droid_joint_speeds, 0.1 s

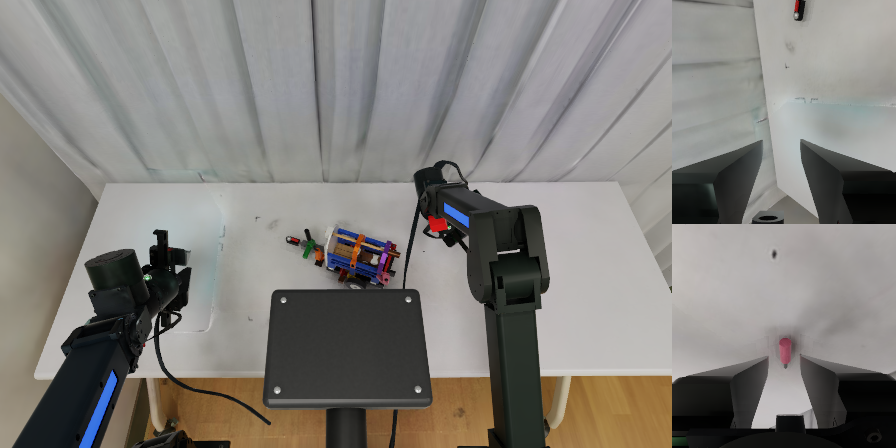R joints 7 146 102 -34 26 66, 509 -263 33, 24 -44 -87, 88 48 0, 29. L joints 15 68 32 -7 17 -74, 325 286 212, 75 -8 -65, -64 9 -76, 31. Camera 21 13 852, 52 1 -85, 2 -100 0

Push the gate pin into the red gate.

[-0.02, 0.08, 0.03, 0.04, -0.01, -0.02, 0.64, 0.00, 0.00, 0.00, 0.00, 0.00, 0.00, 0.63]
